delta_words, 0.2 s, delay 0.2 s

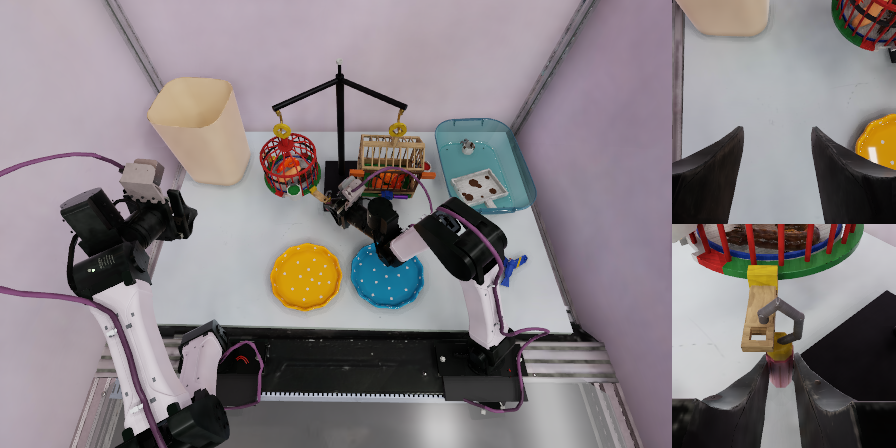R -39 757 520, -75 5 66, 66 -4 75, 16. L -342 564 375, 12 42 90, 99 0 -13, 48. Camera 849, -2 86 51, 100 3 0

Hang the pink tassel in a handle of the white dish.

R left 2 down 9 near 1 tipnear 1 tipright 1 close 16 L right 0 tipaway 0 open 1
